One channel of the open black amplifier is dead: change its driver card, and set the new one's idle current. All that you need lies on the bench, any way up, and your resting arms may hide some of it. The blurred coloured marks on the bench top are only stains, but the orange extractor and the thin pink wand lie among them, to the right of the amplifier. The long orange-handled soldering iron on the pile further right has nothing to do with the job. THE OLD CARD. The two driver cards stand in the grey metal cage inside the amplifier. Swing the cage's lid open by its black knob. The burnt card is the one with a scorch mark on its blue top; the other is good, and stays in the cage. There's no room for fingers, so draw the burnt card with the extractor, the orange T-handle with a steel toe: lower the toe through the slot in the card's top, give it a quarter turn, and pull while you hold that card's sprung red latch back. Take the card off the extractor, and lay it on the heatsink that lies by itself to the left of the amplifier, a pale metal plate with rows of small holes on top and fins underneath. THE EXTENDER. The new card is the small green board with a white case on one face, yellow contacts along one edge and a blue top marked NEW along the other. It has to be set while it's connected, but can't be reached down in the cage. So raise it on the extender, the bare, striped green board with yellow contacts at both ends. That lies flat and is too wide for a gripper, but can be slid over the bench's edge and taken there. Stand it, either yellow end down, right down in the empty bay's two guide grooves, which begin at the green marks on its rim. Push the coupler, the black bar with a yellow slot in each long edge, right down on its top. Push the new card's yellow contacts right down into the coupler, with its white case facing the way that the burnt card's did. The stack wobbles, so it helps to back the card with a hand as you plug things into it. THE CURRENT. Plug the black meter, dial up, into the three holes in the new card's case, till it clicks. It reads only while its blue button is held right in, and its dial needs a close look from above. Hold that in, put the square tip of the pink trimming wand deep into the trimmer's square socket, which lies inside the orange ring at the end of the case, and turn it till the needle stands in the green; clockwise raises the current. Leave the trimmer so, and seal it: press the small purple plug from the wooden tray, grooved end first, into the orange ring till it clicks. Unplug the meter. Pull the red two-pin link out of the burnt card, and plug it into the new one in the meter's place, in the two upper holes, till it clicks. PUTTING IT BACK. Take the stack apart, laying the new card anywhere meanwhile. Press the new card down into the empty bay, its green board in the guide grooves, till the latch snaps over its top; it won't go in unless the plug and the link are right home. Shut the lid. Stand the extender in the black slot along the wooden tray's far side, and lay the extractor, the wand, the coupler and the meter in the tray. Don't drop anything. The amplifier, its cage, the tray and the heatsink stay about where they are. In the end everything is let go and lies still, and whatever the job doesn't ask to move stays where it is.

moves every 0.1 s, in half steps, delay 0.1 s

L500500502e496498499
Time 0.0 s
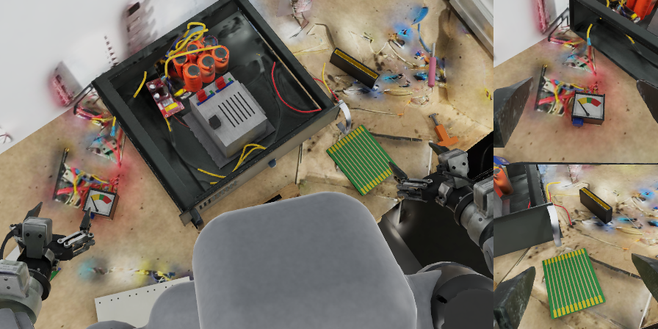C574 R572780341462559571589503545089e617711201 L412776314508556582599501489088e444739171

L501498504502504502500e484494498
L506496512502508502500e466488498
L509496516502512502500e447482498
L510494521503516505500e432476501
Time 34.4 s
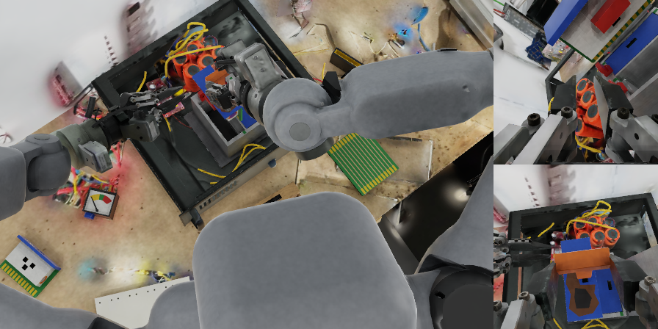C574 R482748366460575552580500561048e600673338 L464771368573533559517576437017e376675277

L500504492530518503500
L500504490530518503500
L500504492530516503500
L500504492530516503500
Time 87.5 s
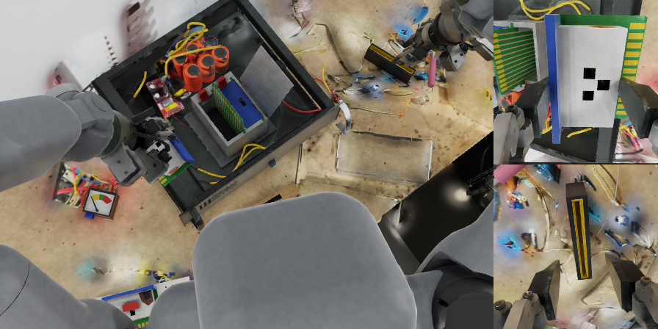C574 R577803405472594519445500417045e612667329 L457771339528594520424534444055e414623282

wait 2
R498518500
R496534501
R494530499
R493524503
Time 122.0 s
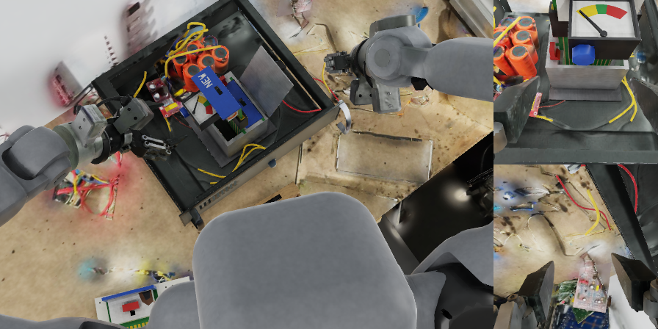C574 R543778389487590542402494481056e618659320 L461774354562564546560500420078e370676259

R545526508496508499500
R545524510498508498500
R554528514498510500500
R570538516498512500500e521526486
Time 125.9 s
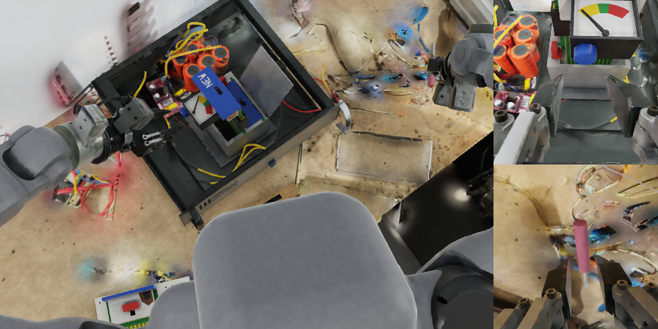C574 R600813400505593537401500513026e625675319 L461774355561564546560501420033e370676259

R499528504 L502500500500500500472
R500516502 L502500500500500500489
R499512504 L504500501
R498512508 L508500502
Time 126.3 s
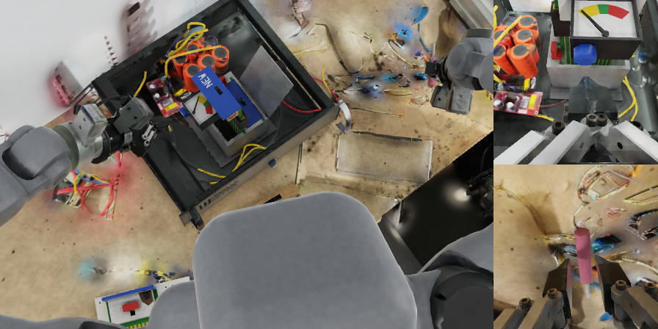C574 R600817401505593537401500513025e623677321 L461774355561564546560500420000e370676259

R499512506 L507500504
R499512504 L507500504
R499512506 L507500506
R499512506 L507500506
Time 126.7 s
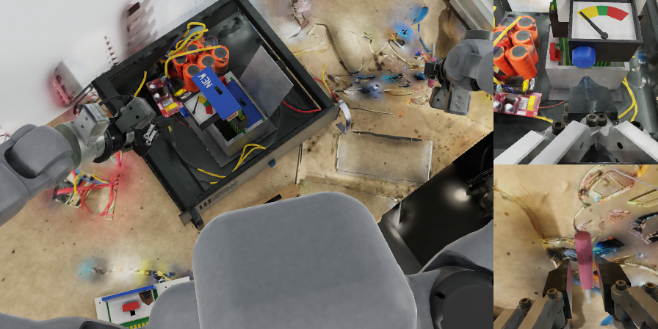C574 R601820401505593537401500513025e622678322 L462774355561564546560500420000e371676260

R499508506 L507498506
R497504503 L505498503
R497500503
R497500503
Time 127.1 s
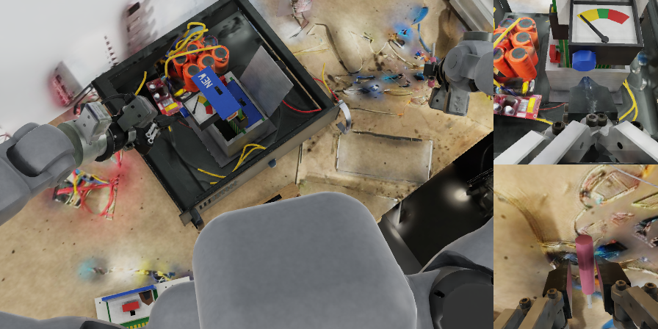C574 R601821402505593537401500513025e621679323 L462774356561564546560500420000e371676261

hold
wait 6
R500500500500500500476 L505498505
R500500500500500500476 L510496512500502502500
R500498500500500500484 L511494513
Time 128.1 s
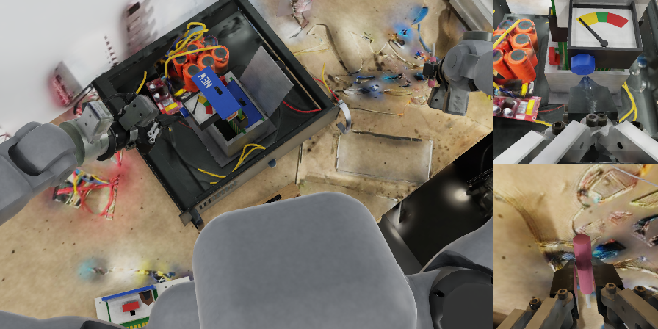C574 R600821402505593537401500513015e621679324 L464774356561564546560500420000e371675262

R500498500500500500488 L508494512
R500498500500500500488 L506494510
R500498500500500500488 L506492508
L505492507
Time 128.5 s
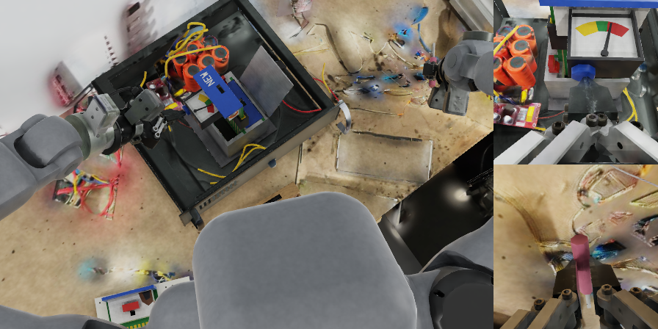C574 R600821402505593537401500513013e621679324 L466773358561565545559500420000e372674265

L506492508
L508494510
L505496507
L501498504
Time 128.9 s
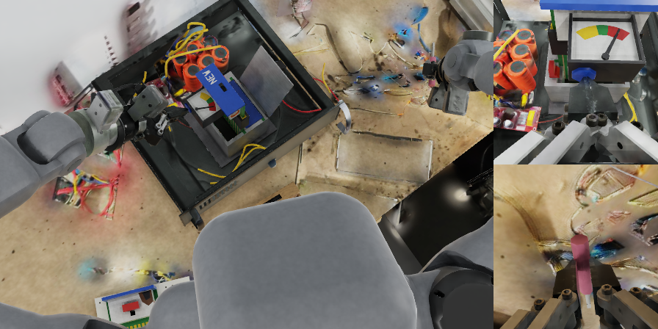C574 R600821402505593537401500513013e622678323 L467772359561565545559500420000e372674266

L502498502
L502498502
L502498502
L502496502
L502496502
L502496502
L502496502
R496472499 L500496502
R495442497
R491448504
R474458490500494508490
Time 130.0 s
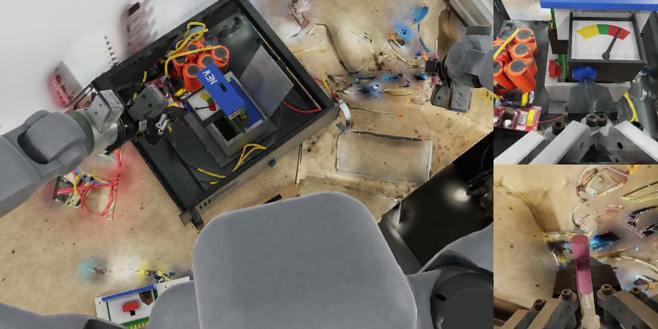C574 R600815401505593537401500513013e624676320 L467772359561565545560500420000e373674266

R459460470497490512490
R452454467499490514490
R445454469499490514490
R444456467497490514490
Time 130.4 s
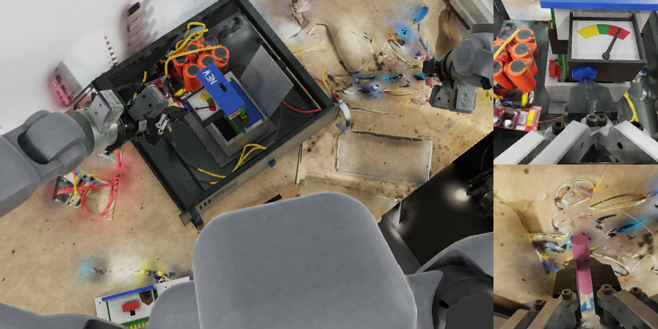C574 R593807396496594535400494507013e629673313 L467772359561565545560500420000e373674266

R442456467497488514490
R465472482500492510490
R464476480500494510490
R454474467497490512490
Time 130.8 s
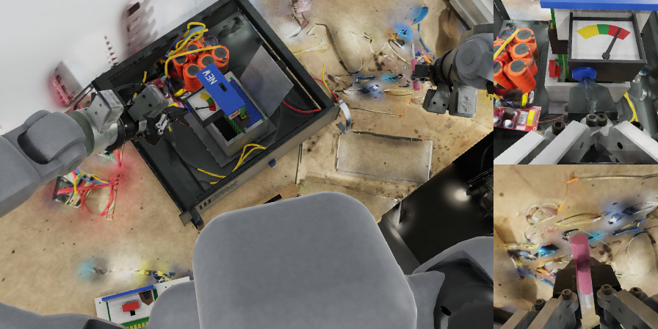C574 R584800390487594533401486500013e634672306 L467772359561565545560500420000e373674266

R441466460497488516490
R464476480500494510490
R464478480500494510490
R452478467497490512490
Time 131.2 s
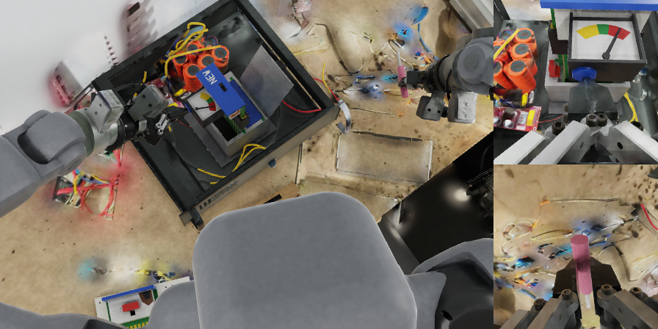C574 R575796383478593530403478495013e637674300 L467772359561565545560500420000e373674266

R439474460497488516490
R462482477498492510490
R464482478498492510490
R452476469499490514490
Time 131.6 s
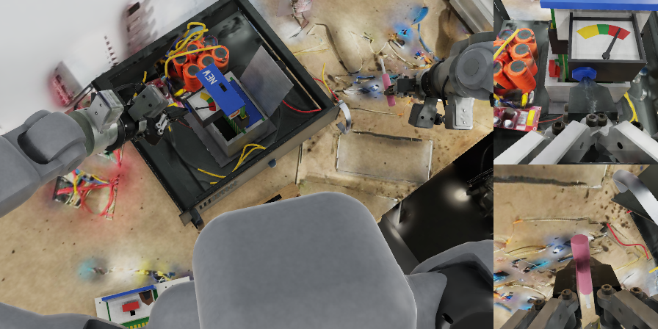C574 R567792377469591526405471489013e639675296 L467772359561565545560500420000e373674266

R439472460498488516490e505498485
R461482475498492510490e498486498
R464482476498492508490
R452478469497490512490
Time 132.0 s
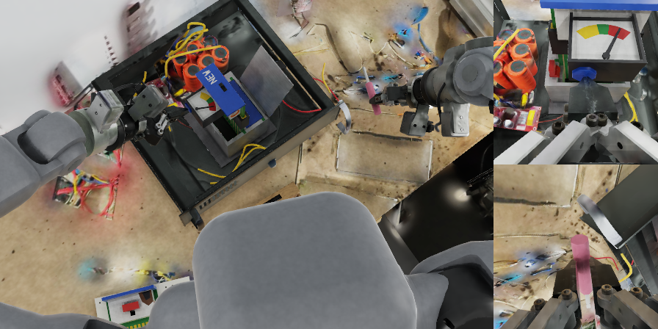C574 R558788371460589522409463483013e640676294 L467772359561565545560500420000e373674266

R440474458497488516490
R464482476498492510490
R462482477498492510490e497484503
R451476471499490514490e494480507
